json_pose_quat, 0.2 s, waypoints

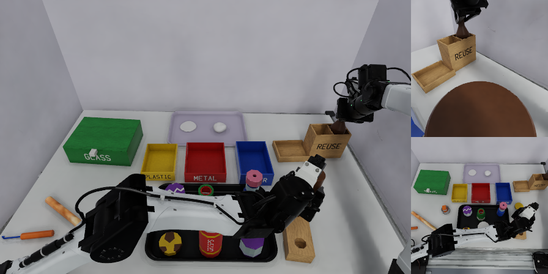R 531 -452 167, 65 -11 -75, 17 99 1, 24. L 248 -262 155, 69 -68 -26, -70 -71 0, 48. Camera -169 5 677, 75 0 -66, 1 -100 1
{"right": {"position": [0.531, -0.452, 0.167], "rotation": [0.352, 0.080, 0.932, -0.027], "gripper": 0.024}, "left": {"position": [0.248, -0.262, 0.155], "rotation": [0.232, 0.733, -0.302, 0.564], "gripper": 0.048}}

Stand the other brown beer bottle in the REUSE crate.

{"right": {"position": [0.531, -0.452, 0.154], "rotation": [0.393, 0.079, 0.916, -0.027], "gripper": 0.000}, "left": {"position": [0.249, -0.262, 0.155], "rotation": [0.232, 0.732, -0.301, 0.565], "gripper": 0.002}}
